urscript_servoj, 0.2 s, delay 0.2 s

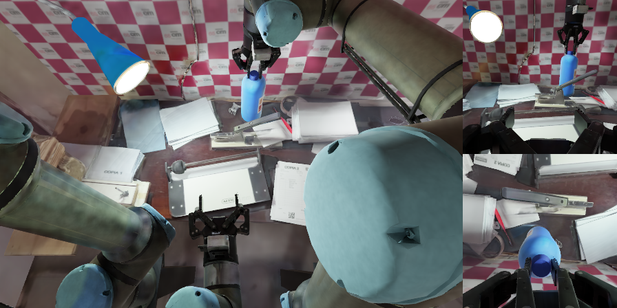R joints 102 -69 82 -106 -91 7, 607 -41 224, 6 1 -100, -11 99 0, 32. L joints -34 -99 143 -67 -43 18, 228 52 161, 96 10 -26, 11 -99 0, 88. Camera 71 -4 748, 43 4 -90, 4 -100 -3
servoj([1.7795, -1.2043, 1.4258, -1.8562, -1.5846, 0.1147]) # right
rq_move(162) # right
servoj([-0.5964, -1.7304, 2.5010, -1.1662, -0.7485, 0.3081]) # left
rq_move(0) # left

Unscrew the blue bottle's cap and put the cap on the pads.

servoj([1.7790, -1.2225, 1.3850, -1.8031, -1.5845, 0.1143]) # right
rq_move(254) # right
rq_move(1) # left
